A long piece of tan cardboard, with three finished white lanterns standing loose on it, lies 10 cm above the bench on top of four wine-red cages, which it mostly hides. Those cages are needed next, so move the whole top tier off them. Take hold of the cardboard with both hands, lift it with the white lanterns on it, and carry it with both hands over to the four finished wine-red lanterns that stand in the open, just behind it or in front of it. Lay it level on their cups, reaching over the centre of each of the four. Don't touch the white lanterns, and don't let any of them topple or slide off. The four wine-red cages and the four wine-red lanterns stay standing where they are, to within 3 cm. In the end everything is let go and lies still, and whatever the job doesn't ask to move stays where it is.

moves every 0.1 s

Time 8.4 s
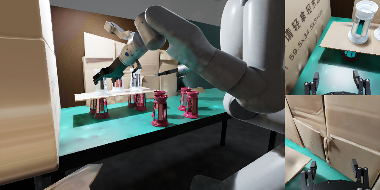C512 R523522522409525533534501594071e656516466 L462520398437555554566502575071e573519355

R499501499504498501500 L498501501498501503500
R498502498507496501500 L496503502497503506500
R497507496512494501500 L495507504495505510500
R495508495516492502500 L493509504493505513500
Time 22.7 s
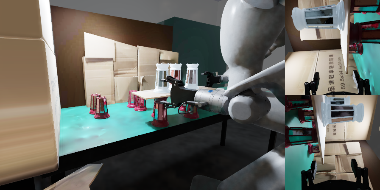C512 R588528487411500455500400500071e694467494 L516528388437499578499600501070e620485319

hold
hold
hold
hold
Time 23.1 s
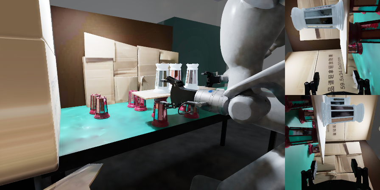C512 R588528487411500455500400500071e694467494 L516529388437499578499600500070e620485318

hold
hold
hold
hold
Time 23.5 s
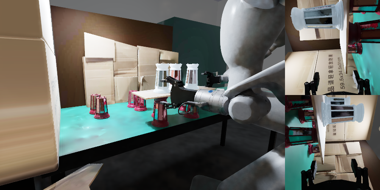C512 R588528487411500455500400500071e694467494 L516529388437499578499600500070e620485318

done
